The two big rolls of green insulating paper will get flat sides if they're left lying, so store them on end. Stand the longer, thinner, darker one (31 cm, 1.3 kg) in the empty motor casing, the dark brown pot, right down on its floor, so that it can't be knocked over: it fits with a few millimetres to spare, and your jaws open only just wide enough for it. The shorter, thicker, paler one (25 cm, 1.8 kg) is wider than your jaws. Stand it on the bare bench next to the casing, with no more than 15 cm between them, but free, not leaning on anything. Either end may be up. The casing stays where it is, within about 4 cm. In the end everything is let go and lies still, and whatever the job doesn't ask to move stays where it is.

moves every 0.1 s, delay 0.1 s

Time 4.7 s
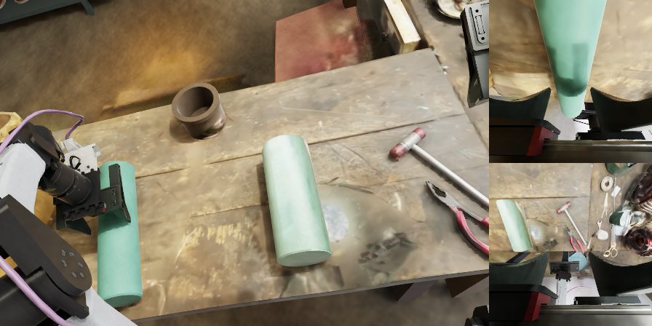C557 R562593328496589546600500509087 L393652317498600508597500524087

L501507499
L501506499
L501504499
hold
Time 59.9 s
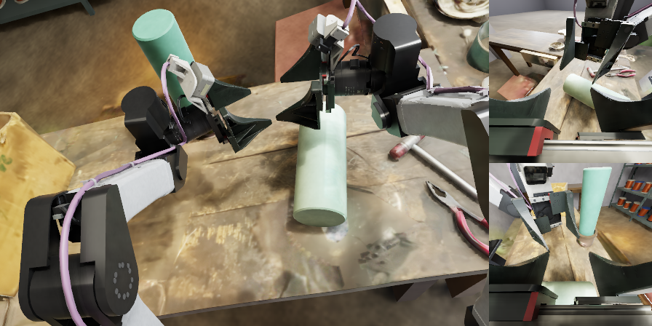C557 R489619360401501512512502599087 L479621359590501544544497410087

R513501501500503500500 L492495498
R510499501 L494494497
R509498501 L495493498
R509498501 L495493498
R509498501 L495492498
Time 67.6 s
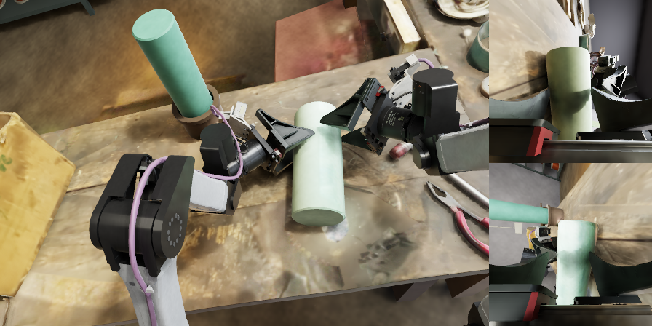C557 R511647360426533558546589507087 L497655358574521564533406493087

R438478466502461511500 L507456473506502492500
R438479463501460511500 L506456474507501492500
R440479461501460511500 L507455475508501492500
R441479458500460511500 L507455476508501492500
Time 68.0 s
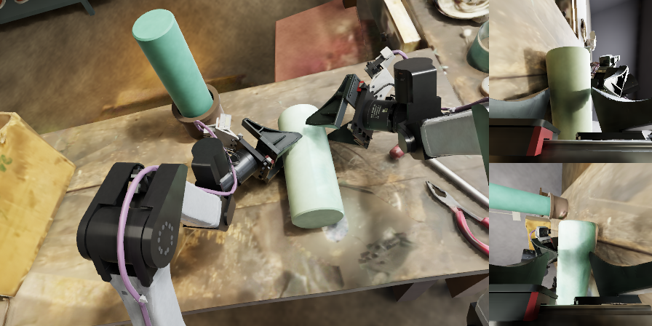C557 R504647361418533547544589513087 L490655356564522573534406498087

R443479457500461512500 L509455477508502492500
R445480455499462512500 L509455479508502491500
R448483455496464512500 L512457481507504491500
R451485455495465512500 L514459483505505490500
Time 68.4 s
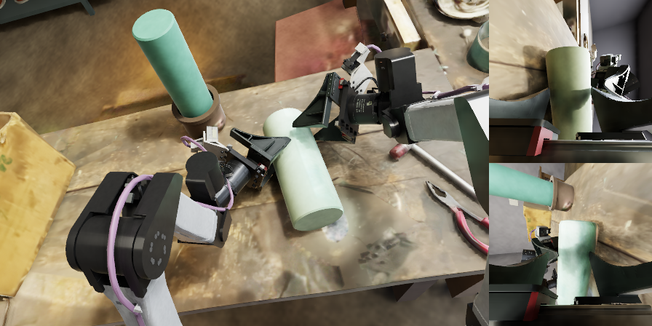C557 R497647361412534532542589520087 L484655354552522582535406503087

R458494458492471511500 L516469485502507491500
R463504460490476509500 L517478486499508491500
R469513465489482506500 L514488487496507492500
R474523469489486503500 L509497487494505494500
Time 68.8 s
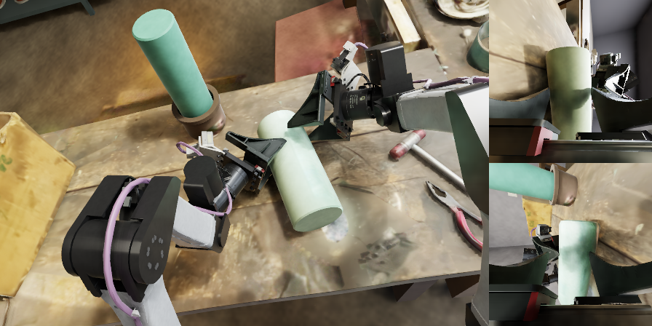C557 R495647361410535526540589520087 L483655354550523584534406506087

R480526474490490501500 L503499489494502495500
R486528480491493499500 L497502491494499497500
R492527484492495498500 L490501492495497498500
R498526488493497498500 L484500492496496499500
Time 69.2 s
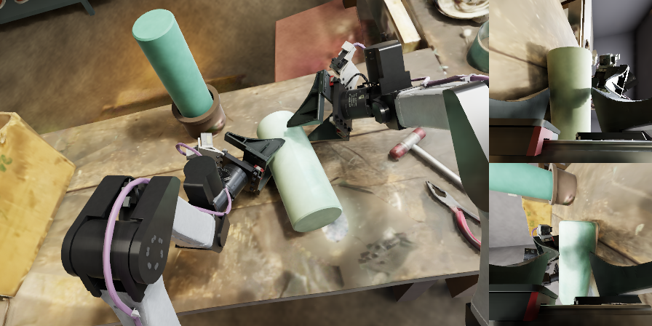C557 R495647361410536525540590518087 L482655354549525584532406509087

R498524488494496498500 L485500491496497499500
R500521490494496500500 L483499492496499499500
R502515495496496502500 L482498492497501499500
R501510500497496505500 L483497496497504499500
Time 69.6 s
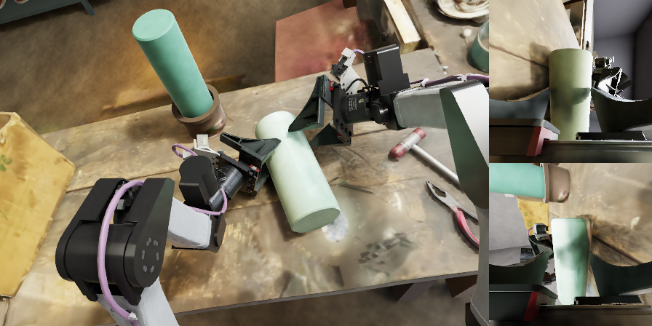C557 R495651360410539523542590513087 L479655353549527583530405513087

R500509502497496507500 L487497499497506499500
R500510502496497508500 L492495501498509499500
R500510499495497506500 L495494500500507500500
R498509498494497507500 L498494501501508500500
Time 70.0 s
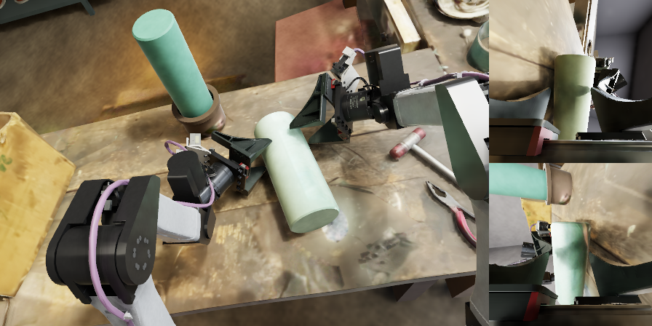C557 R496652363408534522537592513087 L475655355552529580528405516087

R497509500495497507500 L499497501500510500500
R497511500494497508500 L497498503500510499500
R498511498494497506500 L497500500500508499500
R499510495494497504500 L499502495500506500500
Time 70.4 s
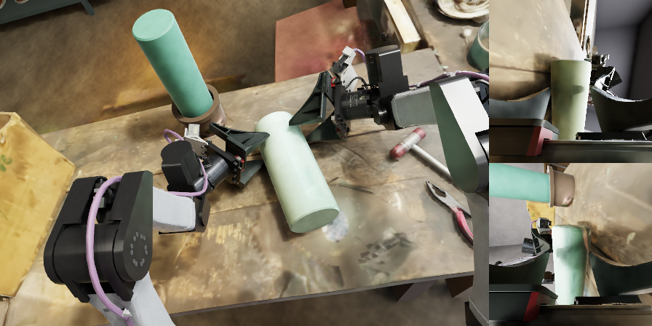C557 R495652365407529521532594513087 L475654357558529576528405514087

R499508494495497503500 L500502494500504500500
R499507495497498503500 L499502495500503500500
R500509495497498502500 L498503496
R500510494496498502500 L498502496
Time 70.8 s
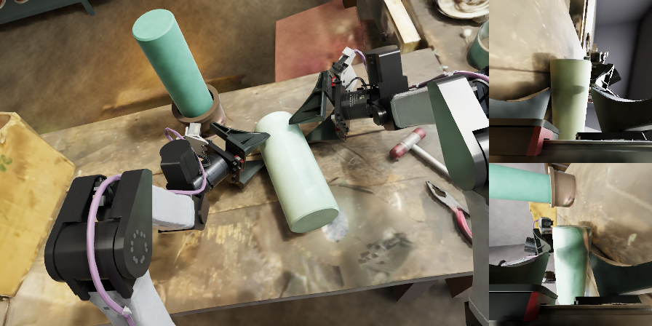C557 R494651365406527520530595512087 L476654356560529575528405514087

R500511493496498501500 L498501497
R500507495 L499501497
R501503497 L499501498
R501502497 L499501498
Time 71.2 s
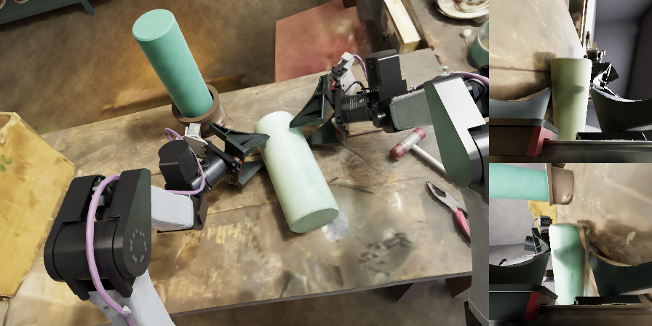C557 R494654364405527518529595510087 L475654356561528574528405513087

R501502498 L499501499
R500503498
R500503498
R500502498
R500502498
R500502498
R500502499
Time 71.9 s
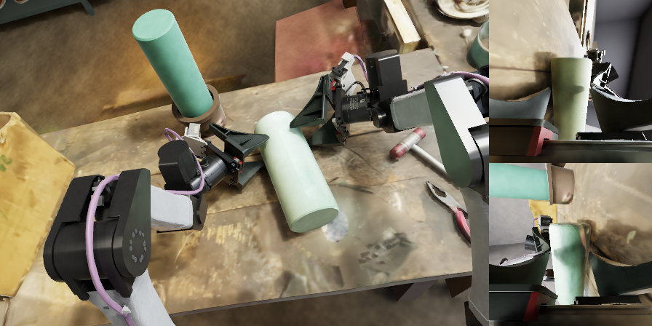C557 R495654363405527518529595510087 L475654356561528574528405513087

hold
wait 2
R497503491500503500500 L507503495500501501500
R495505483500506500500 L514505492501502501500
R487502477498503501500 L523504488501505500500
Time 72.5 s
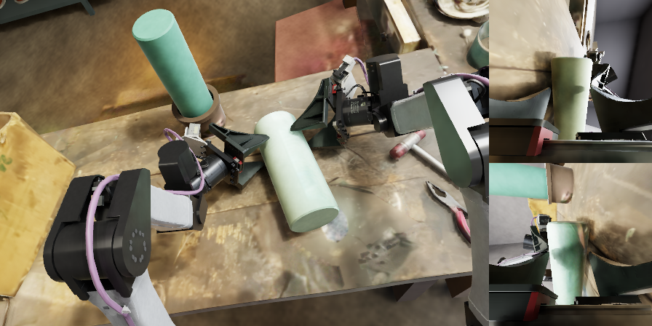C557 R495656362405526519528595510087 L475655355561528574528405513087

R479494476497497501500 L530501487501507499500
R471488472498490503500 L530496488501509497500
R466483467500486504500 L529489488502511496500
R469472474505485506500 L528475493507512496500
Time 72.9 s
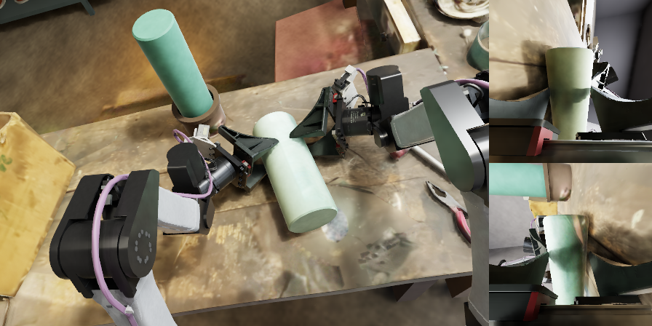C557 R492655357405525519527596507087 L480655353563528572529405511087

R473463483510487507500 L528463499512513496500
R471455489514486508500 L527454505517513497500
R469447495517487509500 L526445510521513498500
R467440500520487510500 L525438515524513498500
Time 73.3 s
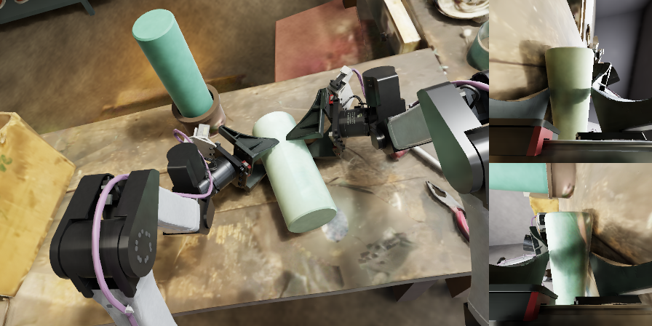C557 R492655357405524520526596511087 L480655354564527572531405508087

R466435503522487511500 L524432518527512498500
R465434503522486510500 L524431518528512498500
R465435501521486510500 L524433515527512498500
R467439495520486509500 L525436509525513498500
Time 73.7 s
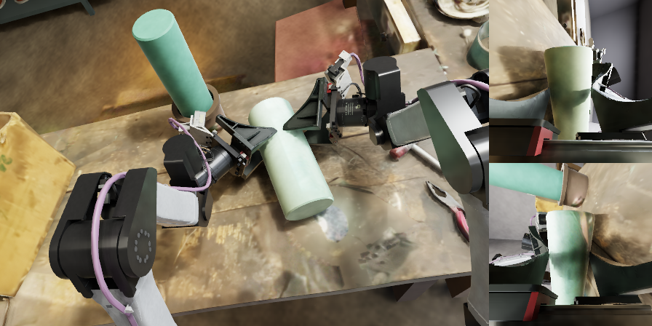C557 R490648363404517523523594527087 L479648360563519575535407493087

R468441491520486508500 L525438505524514498500
R470442485519485507500 L526440498524515498500
R472441480520484507500 L527439494525516499500
R474440474522483506500 L528439488525517499500
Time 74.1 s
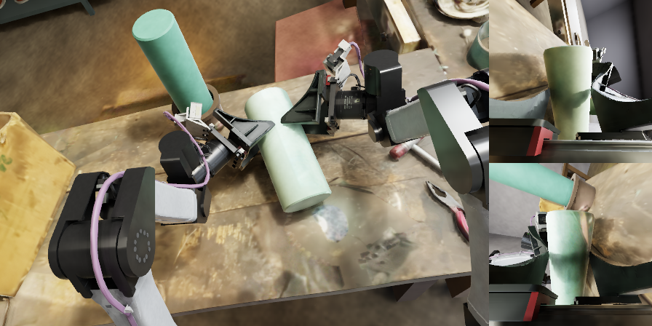C557 R490645365404513524521592534087 L478645361564514576538409485087

R477440468522483505500 L530439482525518499500
R479441461523482504500 L531440474525520500500
R482444454523481503500 L531444467523521501500
R484446448523480503500 L532446461523522502500
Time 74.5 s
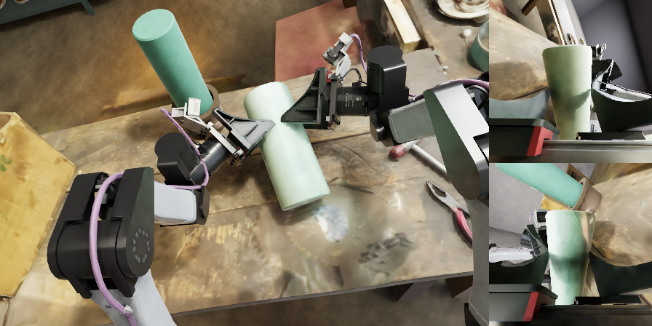C557 R490641363403510524521587546087 L479641360567506574539413472087

R486448444523479502500 L532448456522523503500
R488451442522479501500 L531453453521524504500
R490455441521478501500 L530457451521525505500
R492456443523479500500 L529459452522525506500
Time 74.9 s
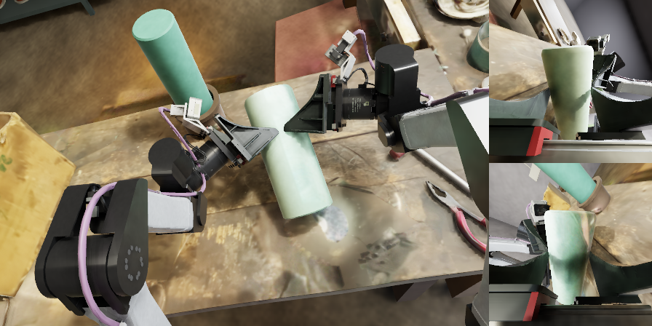C557 R492635355403510522522578559087 L481635352574501567540419457087

R494458445523480500500 L527461453522525507500
R495460447524482499500 L525463454522524508500
R495462450524483499500 L523465456522523509500
R496465452525485499500 L522468457523522510500
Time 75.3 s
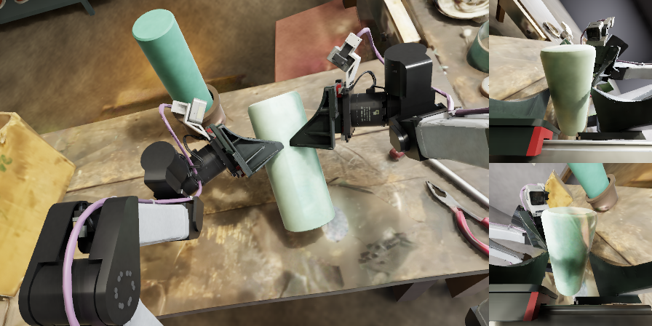C557 R495629345403514518523566572087 L484630343583499556539430441087

R497468455526487499500 L520471459523520510500
R498471457526489498500 L519474460524518510500
R498474459526491498500 L518477461525516511500
R498478461526493499500 L516481463525514510500
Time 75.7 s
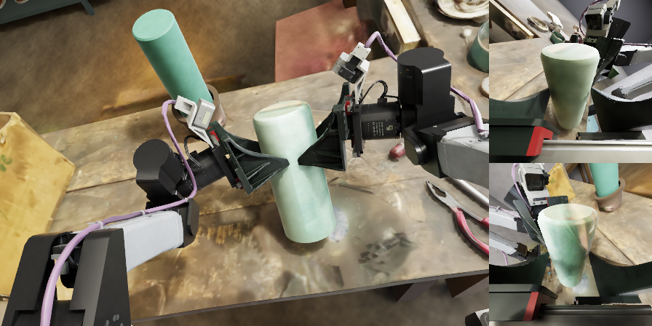C557 R498625335403516517523551583087 L487625334590501544537443426087

R498481464525494499500 L515485465525512510500
R499484467523496500500 L514488468524510509500
R500486470522497501500 L513491470524509508500
R500488472521497502500 L513493472523508507500
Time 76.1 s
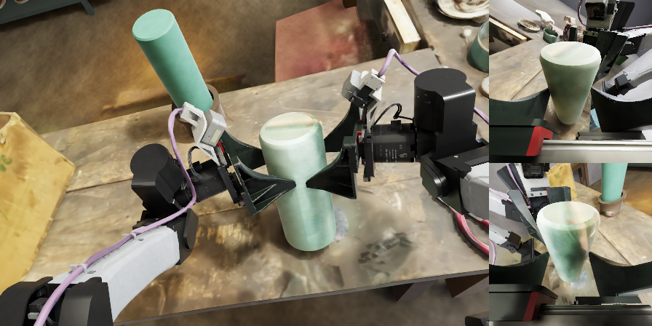C557 R500624325403515519523532592087 L490623325593503537535462415087

R500490473520498503500 L512495473521506506500
R500492473518497503500 L512497473520506505500
R500493474516497504500 L512498473518506504500
R499494477514497504500 L511500476516505503500
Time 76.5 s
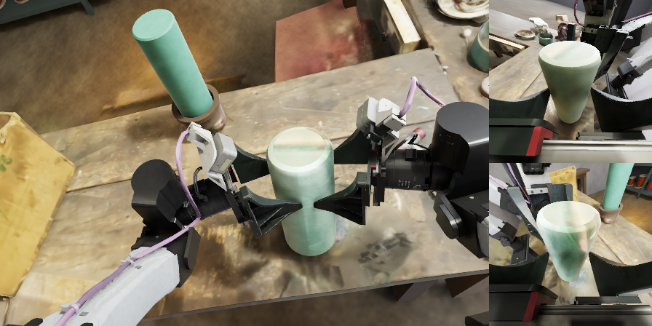C557 R503624317403508522523514596087 L492623316595503532532482407087

R499495479512497503500 L511500477514505502500
R499494483509497503500 L510500481511504502500
R498494486508497503500 L510500484509503502500
R499493493506499502500 L507499491506501501500
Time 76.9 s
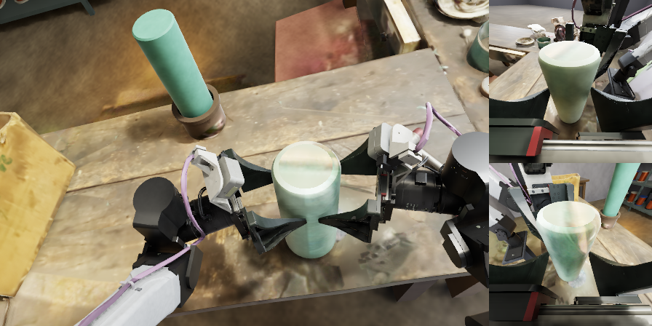C557 R503625312402503522522505597087 L493624312595502531531492405087

R500493498504501501500 L504499497505499501500
R502492502503503501500 L502499501504498500500
R504492505503504501500 L500499503503497500500
R503492505503504501500 L499499504503496500500
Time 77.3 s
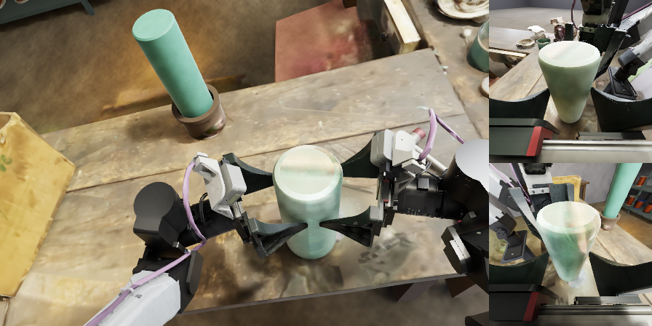C557 R504625311402502521521503598087 L493624311595502531531495405087

R505492505503504501500 L497499505502496500500
R508493505503505501500 L494499505502495500500
R507493505503505501500 L495499505502495500500
R506493505503504501500 L494499504502495501500
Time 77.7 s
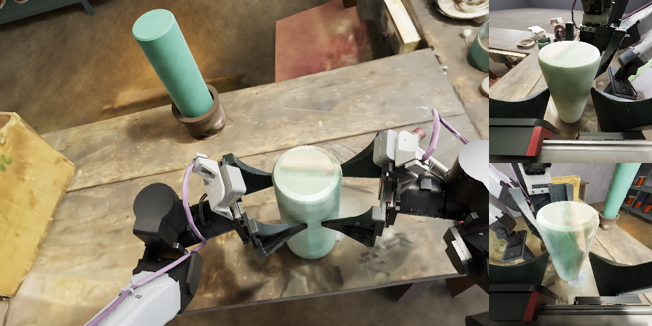C557 R505625311403502522522503597087 L493624311595502531531495405087

R506493504502503501500 L493499504502495501500
R505493504502503501500 L494498504503495500500
R504493503502503501500 L495497505504496500500
R503493504503504500500 L496497506503496500500
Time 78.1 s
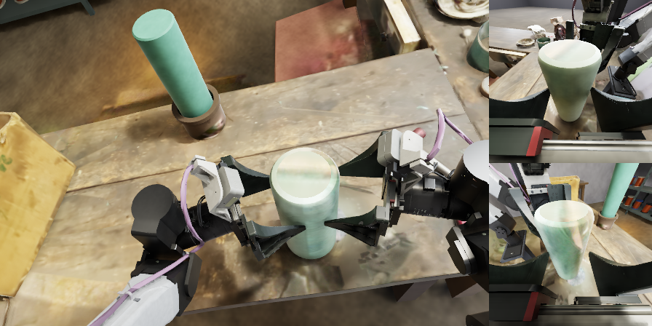C557 R506625311403502522522502597087 L493625310595502531531495405087

R503493504503504500500 L496497506502495500500
R502492504503504501500 L497497507502495500500
R502492505503503501500 L497497507502495500500
R502494505502503501500 L497497507502495500500
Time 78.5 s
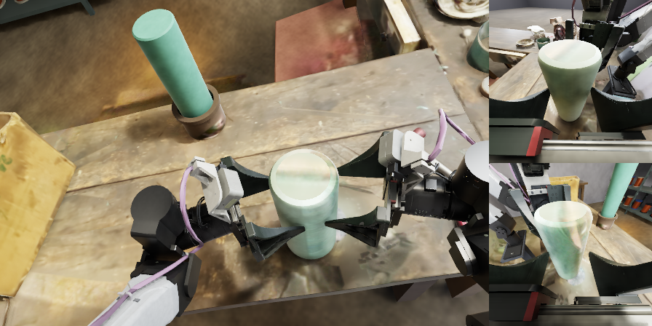C557 R506625311403502523523502597087 L492625310595502530530495405087

R502496504501503500500 L497497507502495500500
R501496504 L497497506502496500500
R501497503 L498498505502497500500
R500498502 L498499505
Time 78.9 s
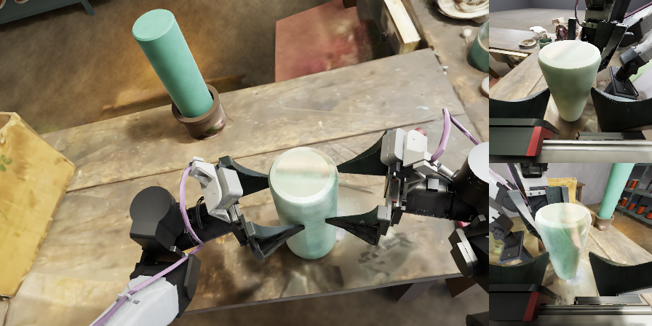C557 R506624312403501526526500597087 L492624311595502532532496405087

L498499504
L499500503
R499498499 L499500502
R499497499 L499500502
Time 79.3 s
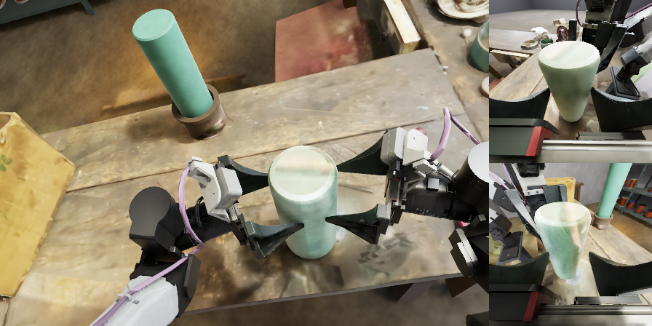C557 R507624313404502527527501596087 L492624311594502533533497406087

R499497499 L499500502
R499497500 L499500502
R499497499
R499498499
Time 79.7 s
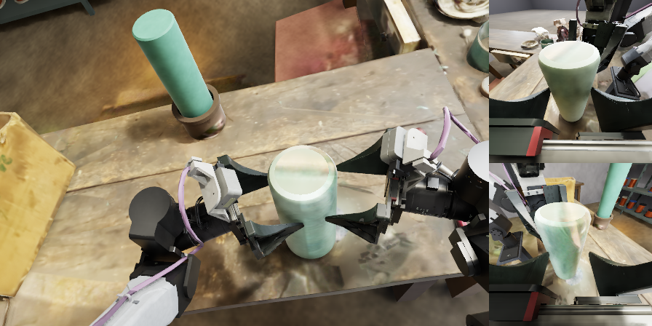C557 R507624313404501527527501596087 L492624311594502533534497406087

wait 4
R494499495500498500500 L496499497500498500500
R488498491500496500500 L492498492500496500500
R485498490500495501500 L498498489500498500500
R485499491500496501500 L507499487500503500500
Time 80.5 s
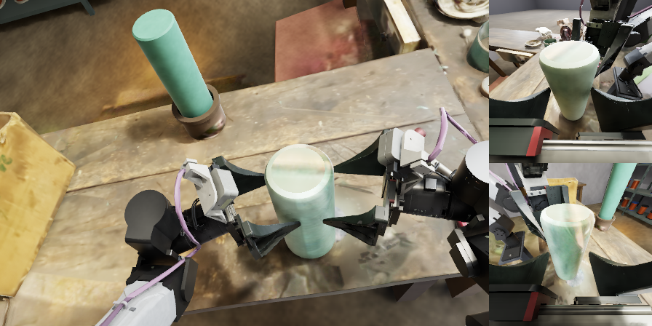C557 R505623311403501523523500597087 L490623311593502538538498407087

R488497492500496501500 L513497485499508499500
R489497490499494501500 L515495481500511499500
R490491489502493501500 L515489482502512499500
R490486489504492502500 L513484483504512498500
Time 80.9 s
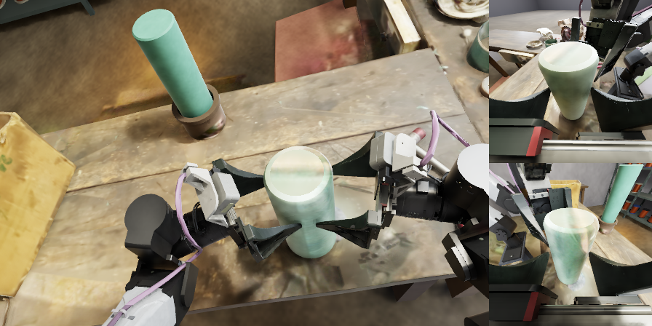C557 R502622310402500522522498598087 L491623310593502537537499407087

R491478490506492502500 L512475485507511498500
R492472490507492502500 L511467486508510498500
R493471489506493502500 L510463486508510498500
R493470489507493502500 L510459487508510498500
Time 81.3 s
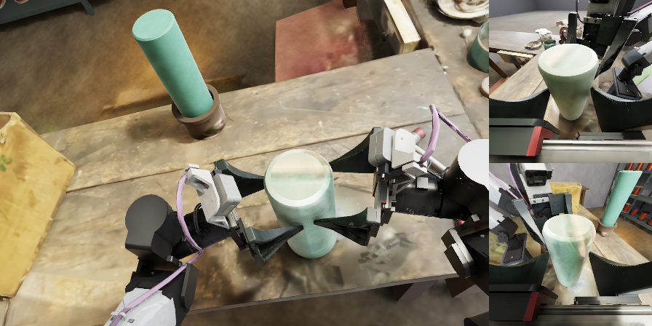C557 R502617310402499521521496598087 L491622309593502537537499407087

R494471489506494502500 L511456488509511498500
R494473489505494502500 L511454487510511498500
R493475491504493501500 L510454488510510497500
R492477492504491501500 L509454489511509497500
